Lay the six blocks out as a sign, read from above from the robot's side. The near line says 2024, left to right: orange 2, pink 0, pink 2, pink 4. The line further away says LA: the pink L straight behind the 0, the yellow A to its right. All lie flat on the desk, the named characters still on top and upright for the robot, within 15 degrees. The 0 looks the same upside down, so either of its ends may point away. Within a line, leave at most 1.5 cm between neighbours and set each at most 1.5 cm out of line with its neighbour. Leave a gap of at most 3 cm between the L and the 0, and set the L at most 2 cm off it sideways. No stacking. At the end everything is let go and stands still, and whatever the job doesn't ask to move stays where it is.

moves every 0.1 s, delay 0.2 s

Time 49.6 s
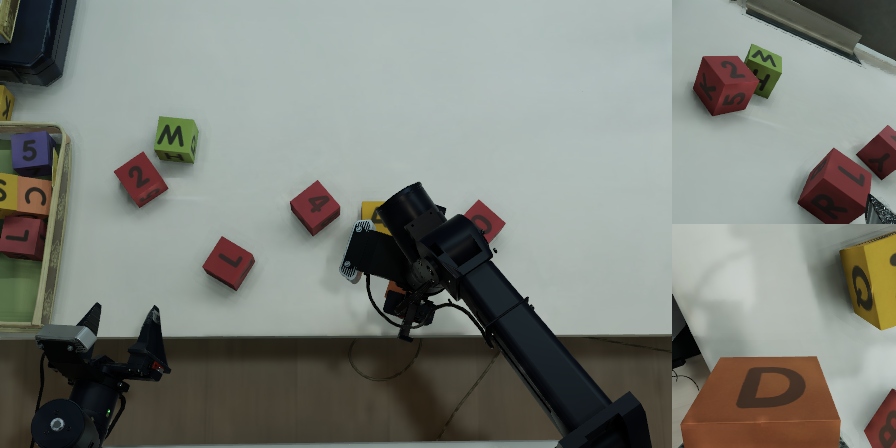C577 R523816308486599505530500595046 L435814299523523595589456489088

R437510509499484499490
R440523508499484499490
R447533507499486499490
R464534506500490499490
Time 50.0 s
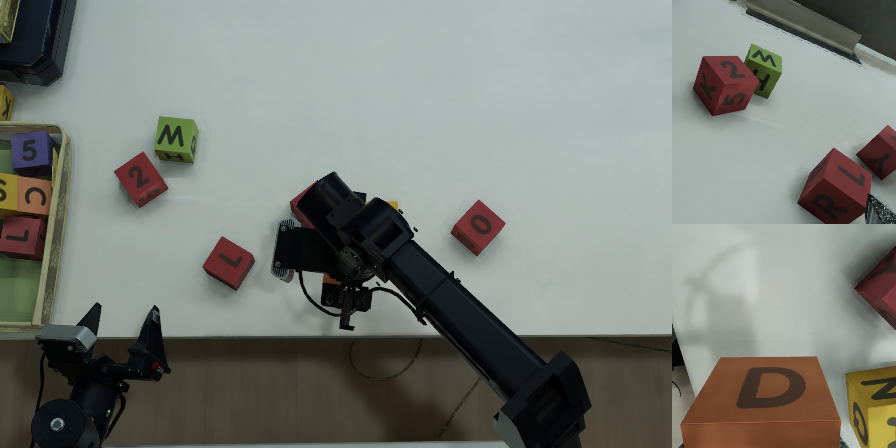C577 R501818311485599502512500599046 L435814299523523595589456489088

R477528505501493500490
R490517504501497501490
R495511503
R499508501
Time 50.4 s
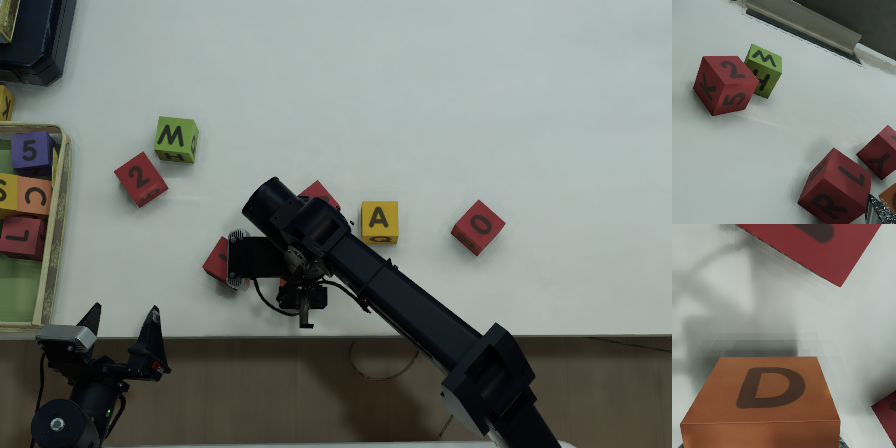C577 R489829312486599499501501600046 L435814299523523595589456489088

R500507500
R500505500
R499504501
R500503501500499500525
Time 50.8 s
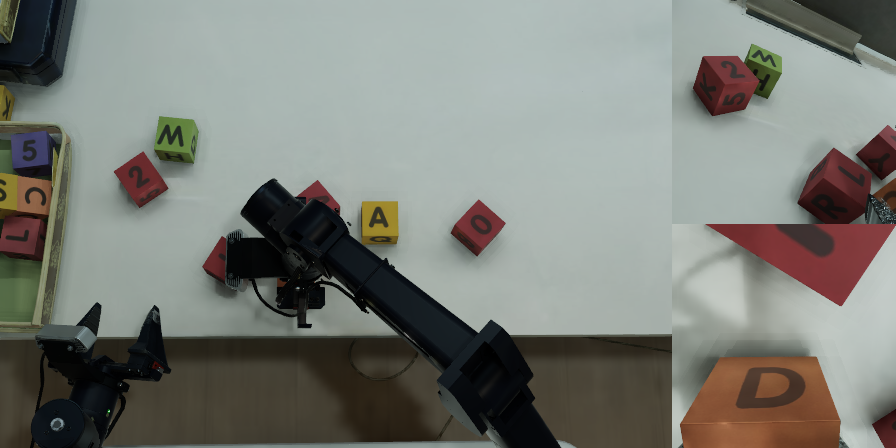C577 R488832313486599500500500600046 L435814299523523595589456489088

R500502500500499500525
R500502500500499500519
R500502501
R500502501
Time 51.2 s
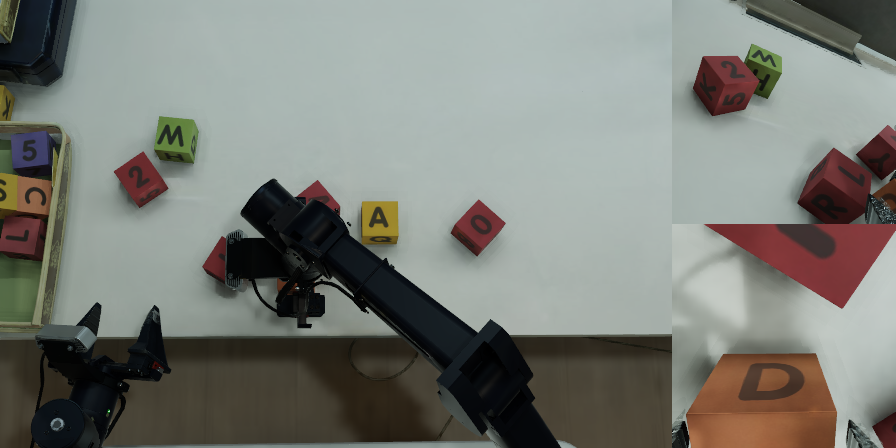C577 R488832313485599500500500600068 L435814299523523595589456489088

R500502500
R500502501
R500502501
R500502500
R500502500
R500502501
R500502501
R500502500
R500503500
R500502500
R500502500
R500503500
R500502500
R500502500
R500503500
R501494500
R501485500
R502473501500501500500
R504467500
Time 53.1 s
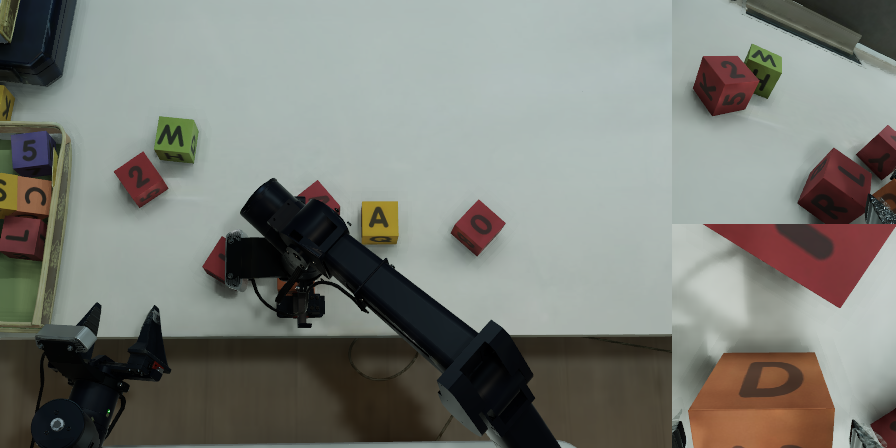C577 R487831313485599500500500600070 L435814299523523595589456489088

R506473505500508499500
R509482511500515499500
R511493522501526501508
R513501529502534502508
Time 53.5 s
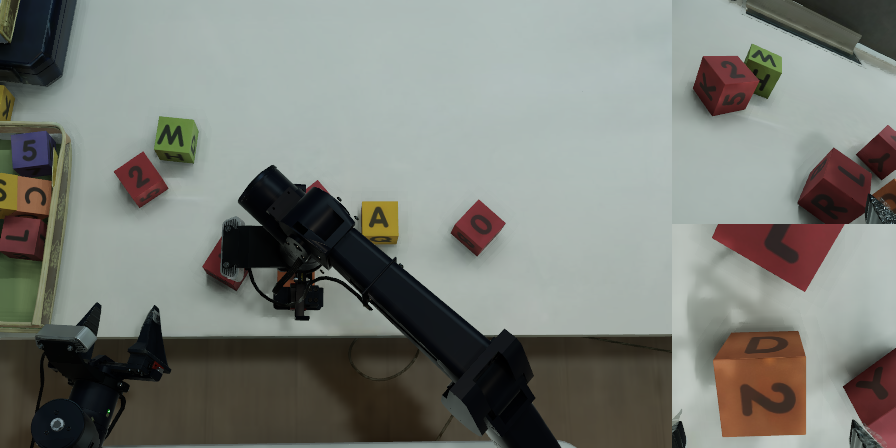C577 R488819315484599502504499600070 L435814299523523595589456489088

R512503534503539504505
R512502535503540505500
R510500534504537506500
R510500532503535506500
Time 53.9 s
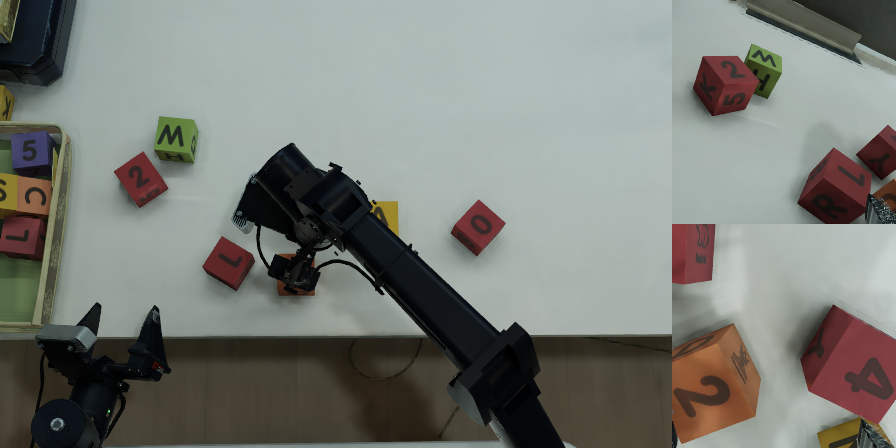C577 R492819324483598510543498590078 L435814299523523595589456489088

R507500523503526505500
R505501517502518504500
R502502509502509502500
R502500506502504500500
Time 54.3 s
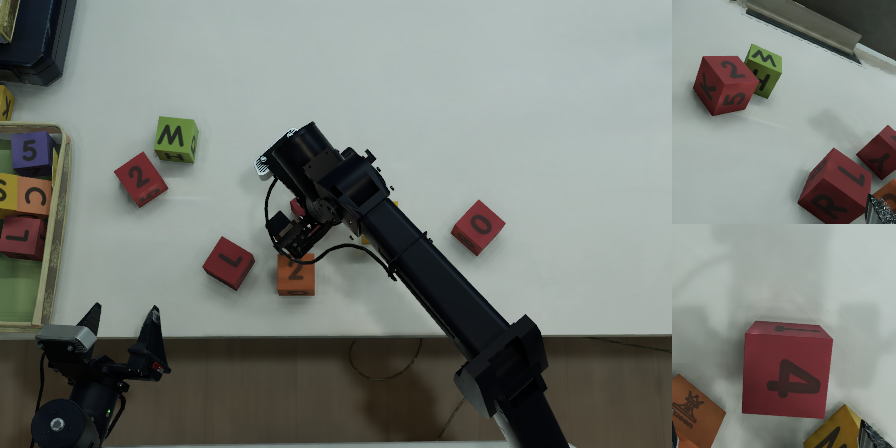C577 R495819333482596519573500568078 L435814299523523595589456489088

R502500504
R502499503
R502499503
R502499503
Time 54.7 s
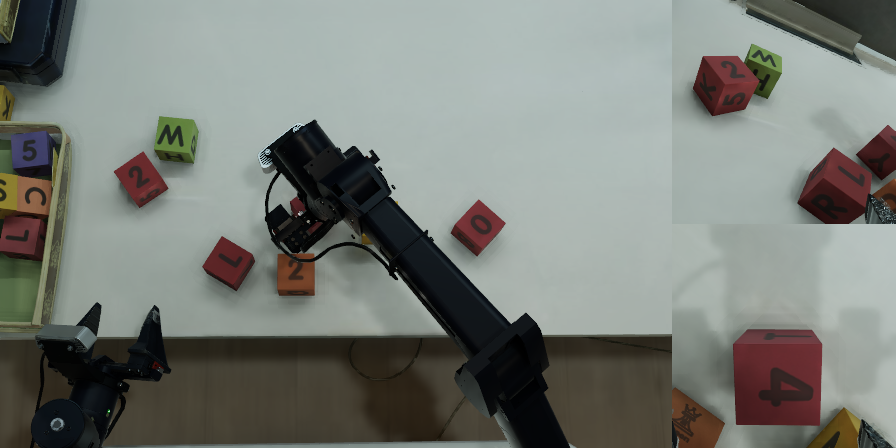C577 R495819334482596520577501564078 L435814299523523595589456489088

R502499503
R502500503
R502500503
R502500503
R502500503
R502500503
R501500502
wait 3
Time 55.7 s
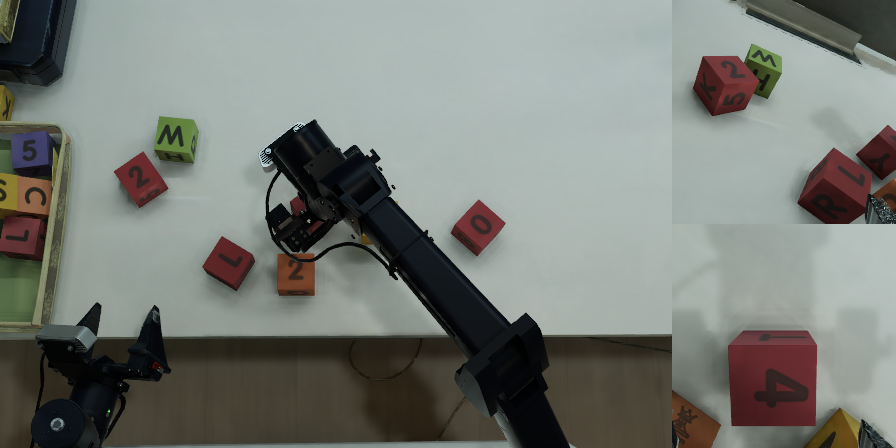C577 R495819335482596521577500564078 L435814299523523595589456489088

R500506502
R499512503
R498522504
R496530506
R496530506
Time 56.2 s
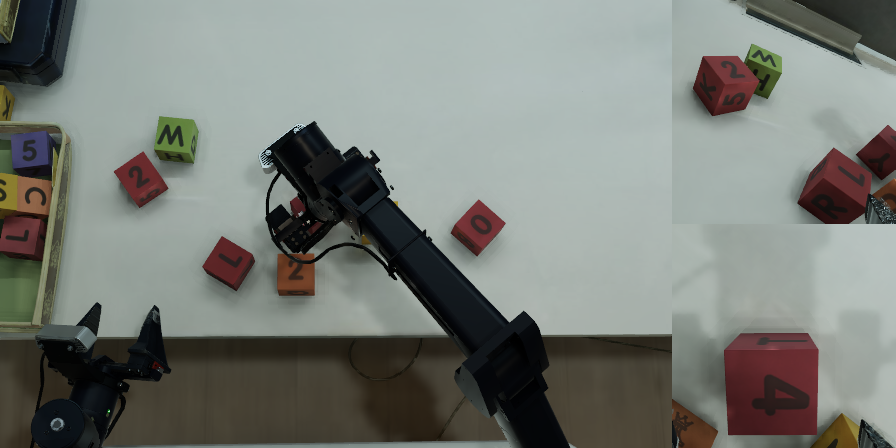C577 R495822335483596522577500564078 L435814299523523595589456489088

R496525506
R498517504
R499512503
R500507502500500500460
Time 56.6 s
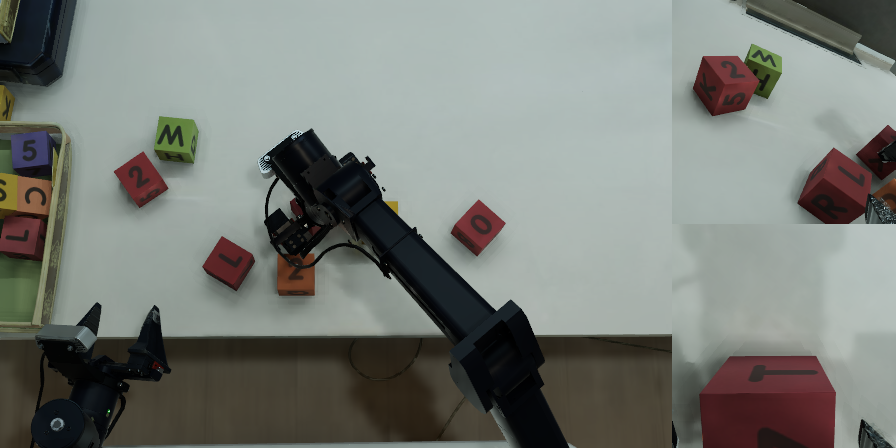C577 R494831336483596522577500564078 L435814299523523595589456489088

R500504502500500500460
R500503501499500500462
R500503501499500500481
R501503500499500500484
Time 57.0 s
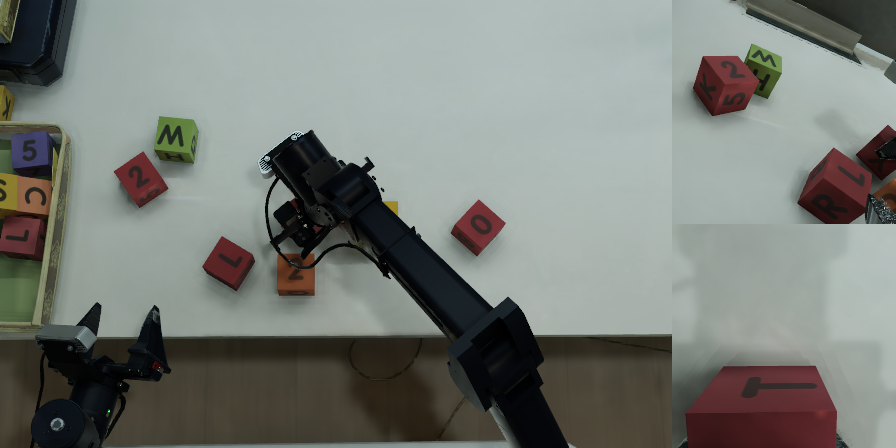C577 R493833337482596522577500563046 L435814299523523595589456489088

R501502500499500500484
R501502500499500500484
R501493499
R501485498
R501470498
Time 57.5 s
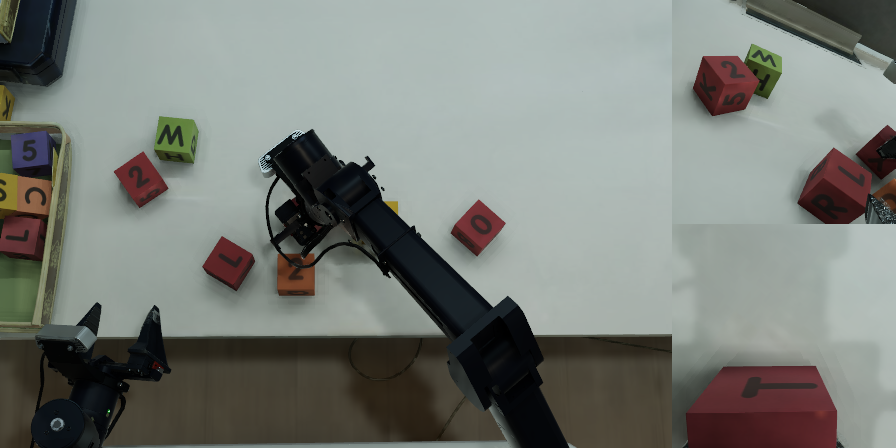C577 R494833337482596522577500563043 L435814299523523595589456489088

R502458497
R502462496
R503473494
R502489494
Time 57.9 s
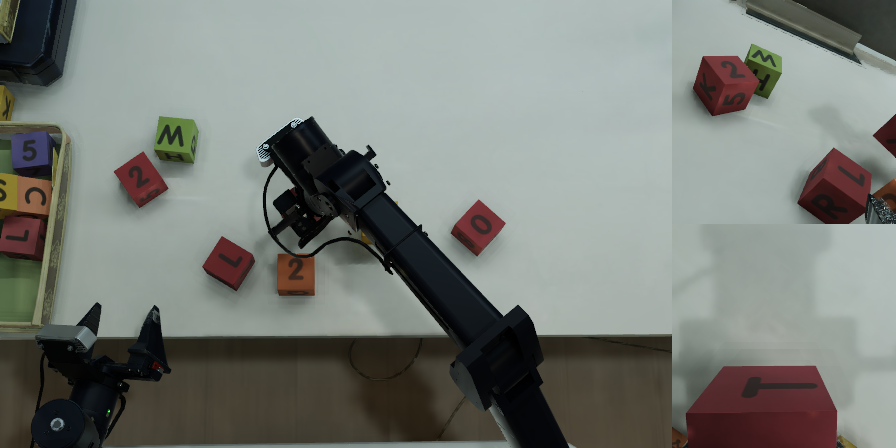C577 R494821338482596523578500563043 L435814299523523595589456489088

R501499496
R500504497
R499503498
R499502498
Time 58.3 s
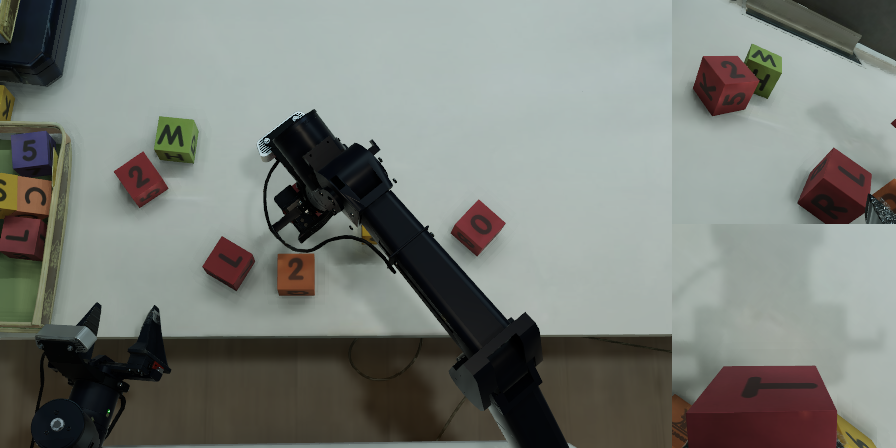C577 R494815337482596523578500563043 L435814299523523595589456489088

R499502498
R499502498
R499502499
R499502499
R499502499
R499502499
R499502498
R499502498
R499501499
hold
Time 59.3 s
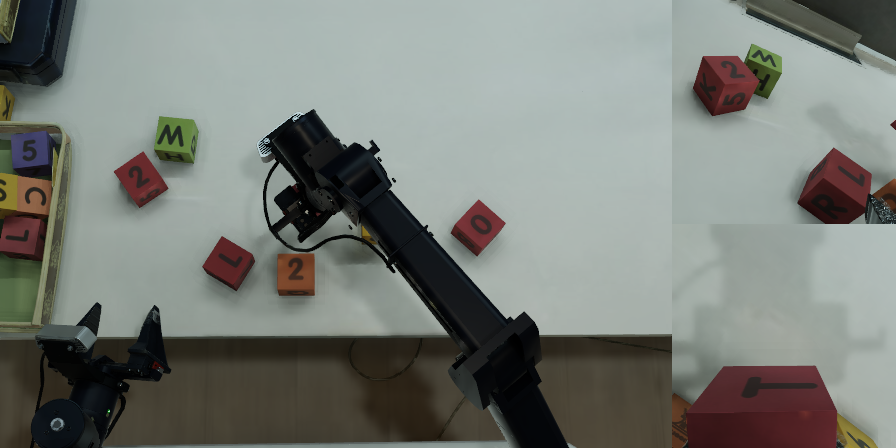C577 R494816337482596522578500563043 L435814299523523595589456489088

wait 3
R504501496500495499490
R510501492500492499490
R524499484500482499490
R535495480501474500490
R545495475501466500490
R548497472501461501490
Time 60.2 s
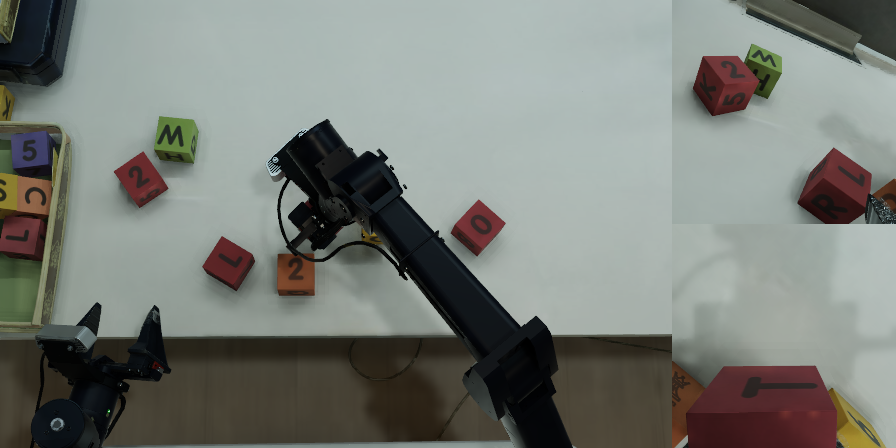C577 R501818331482597516568501573043 L435814299523523595589456489088

R547498469502459502490
R546499469503459503490
R537502474503466503490
R529506480502473503490
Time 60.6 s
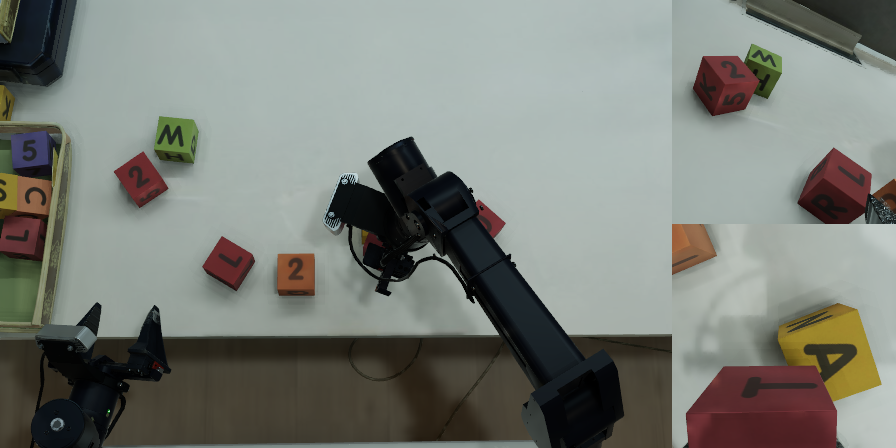C577 R519817320476597506530502595043 L435814299523523595589456489088

R514519488501484503490
R505530495501491502490
R499531500501496502490
R498528502
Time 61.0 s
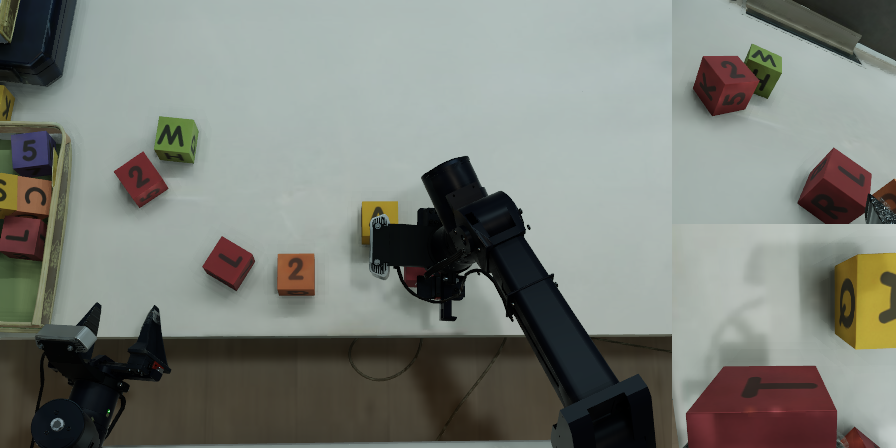C577 R529822313473596500502501600043 L435814299523523595589456489088

R499519502
R499513500
R499507500
R499505499
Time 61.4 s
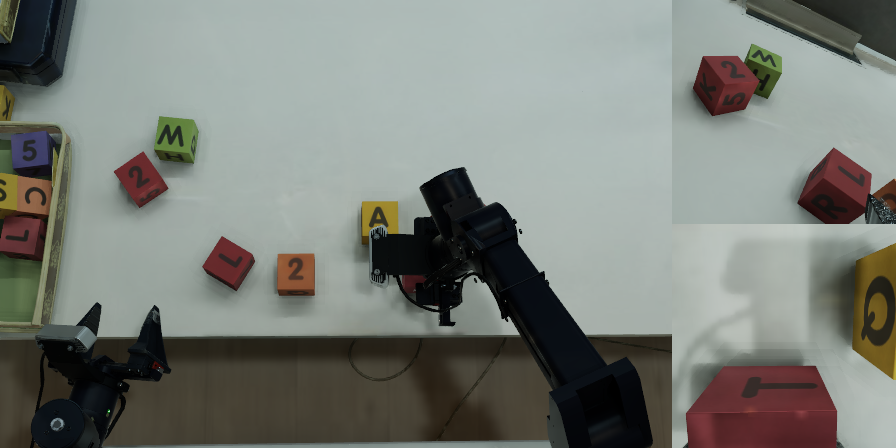C577 R529831313472596500500500600043 L435814299523523595589456489088

R499503499
R500503498
R500503498499500501528
R500502498499500501528
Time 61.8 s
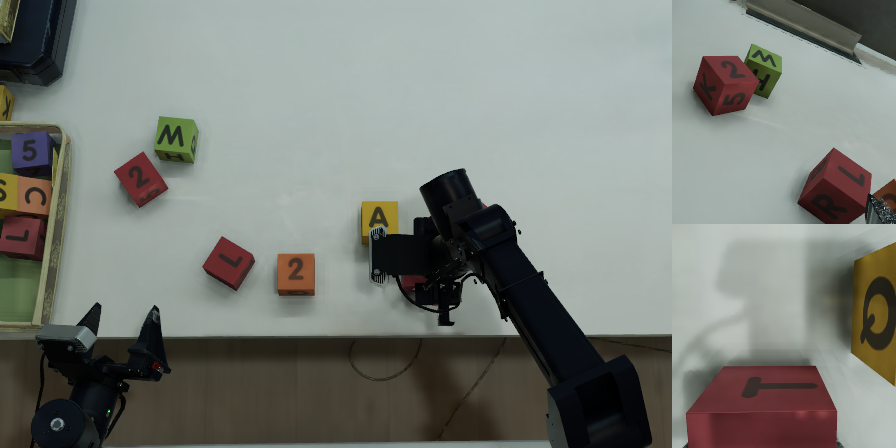C577 R529832314472596501500499600043 L435814299523523595589456489088

R500501498499500501521
R500501498
R500502498
R500501498
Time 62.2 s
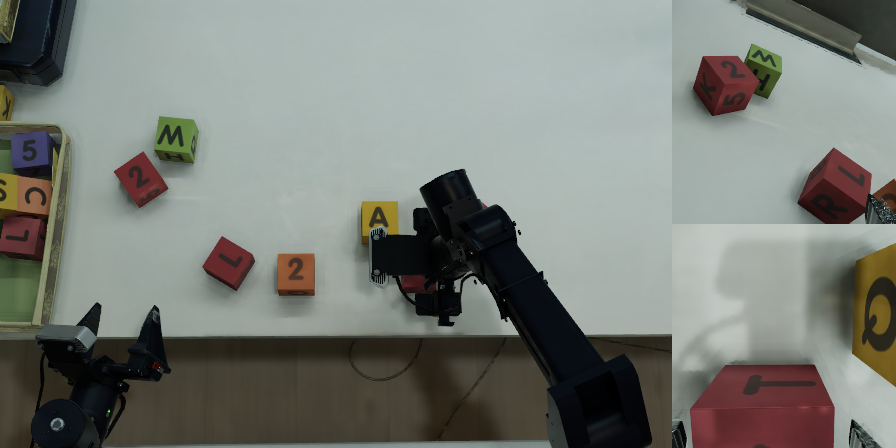C577 R529832314472596501500499600069 L435814299523523595589456489088

R500501498
R500501498
R500501498
R500501498
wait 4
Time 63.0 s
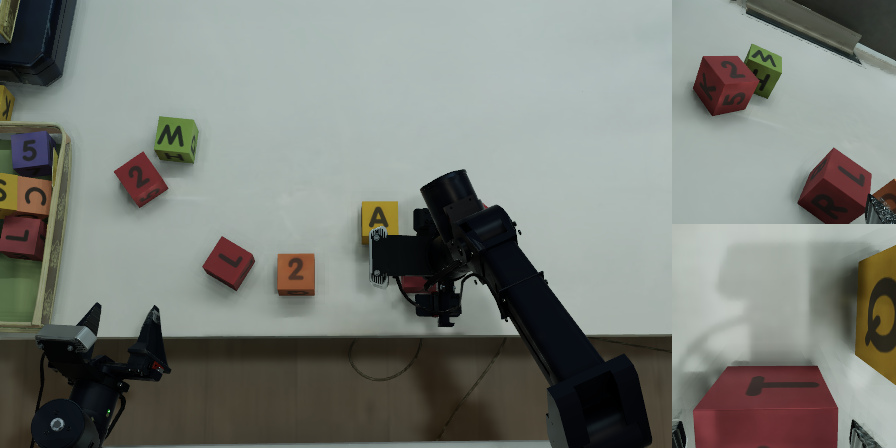C577 R529832313471596500500500600070 L435814299523523595589456489088

R501491500
R502481500
R506470503501496498500
R510463505503492497500
R520471510505482493500
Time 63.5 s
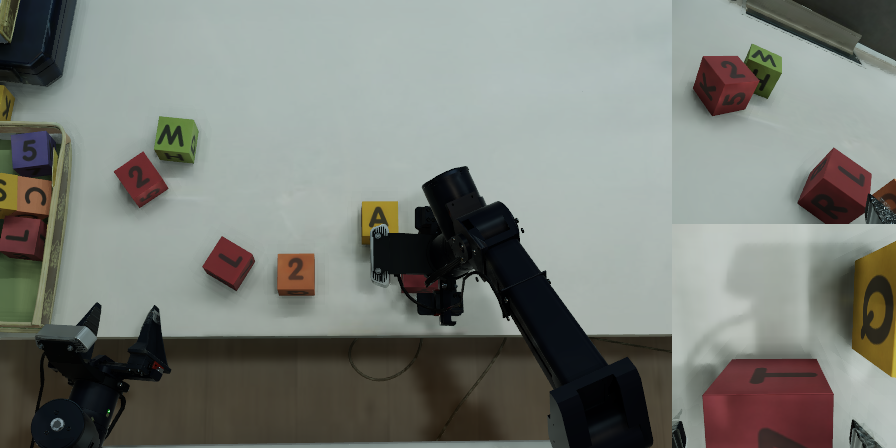C577 R530829314471596499499501600070 L435814299523523595589456489088

R528481516507474489500
R534494521507466485508
R536500523506461483508
R534502522505461484505
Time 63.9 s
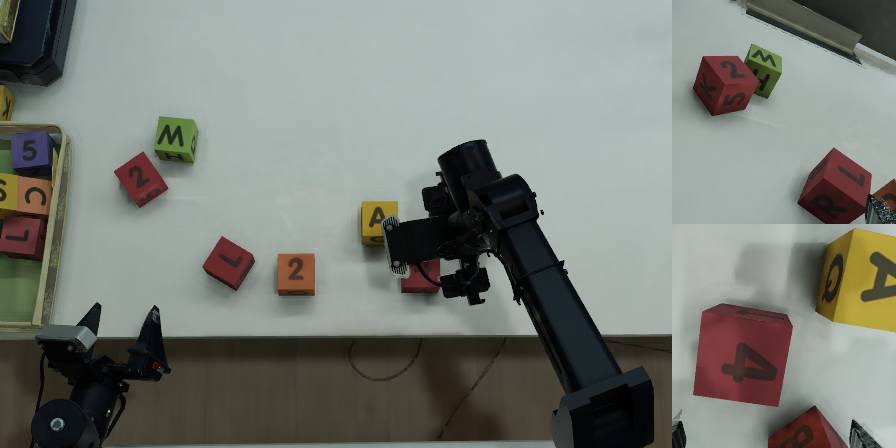C577 R536818319478598500477495597071 L435814299523523595589456489088

R532501521504463485500
R524500515502473489500
R517500509501481492500
R509500504500490495500
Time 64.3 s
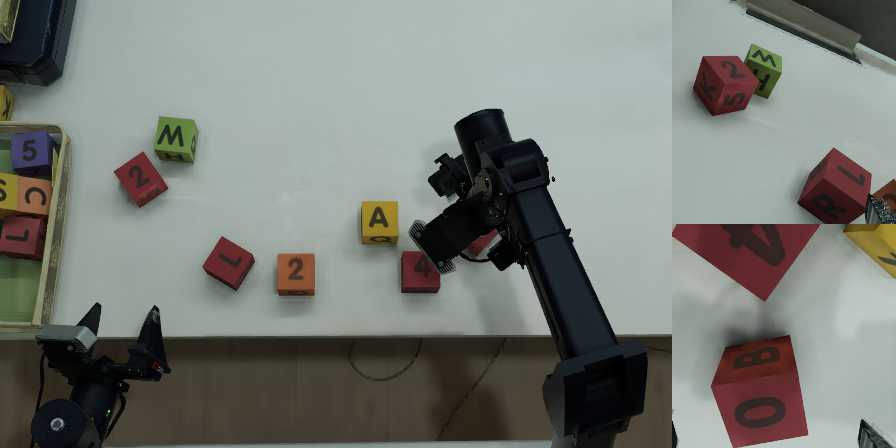C577 R547819328494600500437496577078 L435814299523523595589456489088

R505500502500496497500
R504500500
R503499500
R503499500
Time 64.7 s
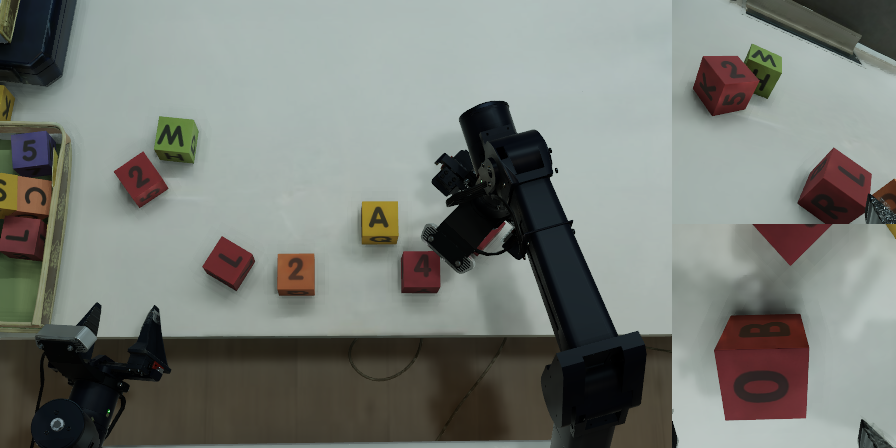C577 R550819330498600500428498569078 L435814299523523595589456489088

R503499500
R503499500
R503499500
R502500500
R502500500
R502500500
R502499500
R502499500
hold
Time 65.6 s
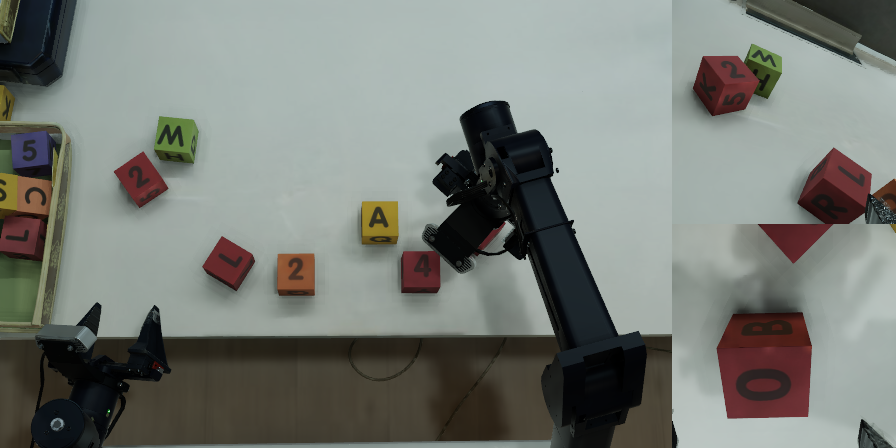C577 R550819330498600500428499569078 L435814299523523595589456489088

hold
R501506501
R501513501
R500524500
R500531502
